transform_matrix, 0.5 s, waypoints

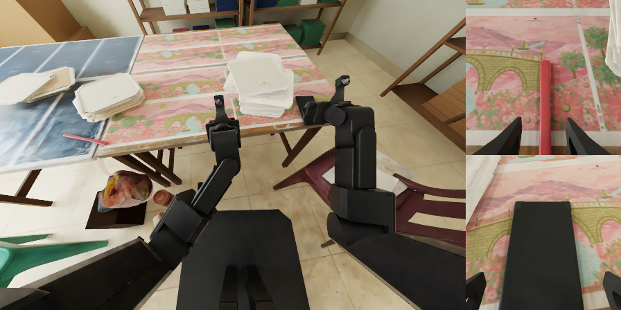R 612 -308 40, 82 -1 -57, -1 -100 -1, 99. L 550 62 37, 84 11 -53, 14 -99 0, 37. Base. Camera 218 24 405, 48 0 -88, -2 -100 -1
right matrix: 0.566 -0.012 0.825 0.612 -0.011 -1.000 -0.007 -0.308 0.825 -0.005 -0.566 0.040; gripper: 0.099
left matrix: 0.529 0.135 0.838 0.550 0.075 -0.991 0.112 0.062 0.845 0.004 -0.534 0.037; gripper: 0.037
base: 0.000 0.000 0.000

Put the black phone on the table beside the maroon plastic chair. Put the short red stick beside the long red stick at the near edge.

right matrix: 0.546 -0.011 0.838 0.624 -0.004 -1.000 -0.010 -0.307 0.838 0.002 -0.546 0.022
left matrix: 0.533 0.166 0.830 0.558 0.104 -0.986 0.130 0.062 0.840 0.017 -0.543 0.012
